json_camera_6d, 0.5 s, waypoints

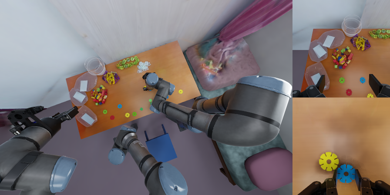R 39 -87 880, 1 10 100, 94 -35 3, 39. L -397 67 467, -17 -36 92, 93 -35 4, 88. Camera 890, -1 -10 -100
{"right": {"position": [0.039, -0.087, 0.880], "rotation": [-0.348, -0.933, 0.095, 0.937, -0.347, 0.027], "gripper": 0.039}, "left": {"position": [-0.397, 0.067, 0.467], "rotation": [-0.312, -0.865, -0.394, 0.935, -0.353, 0.035], "gripper": 0.088}}

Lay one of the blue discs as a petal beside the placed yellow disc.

{"right": {"position": [0.040, -0.086, 0.887], "rotation": [-0.348, -0.932, 0.096, 0.937, -0.347, 0.026], "gripper": 0.052}, "left": {"position": [-0.397, 0.067, 0.467], "rotation": [-0.312, -0.865, -0.394, 0.935, -0.353, 0.035], "gripper": 0.088}}
